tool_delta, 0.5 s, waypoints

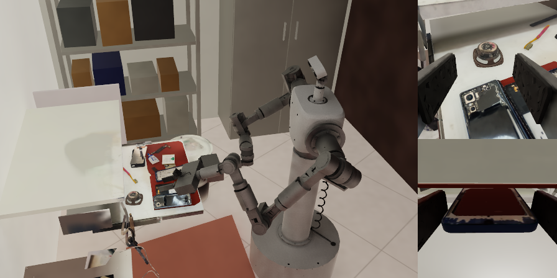R -113 1270 1573, -98 3 -21, 21 0 -98, 77. L -197 1176 1369, -88 44 17, 19 0 98, 51. Base. Camera 1295, 0 56 83, 100 0 0

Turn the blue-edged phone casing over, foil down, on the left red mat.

R510500500500500500493 L500500500500500500498
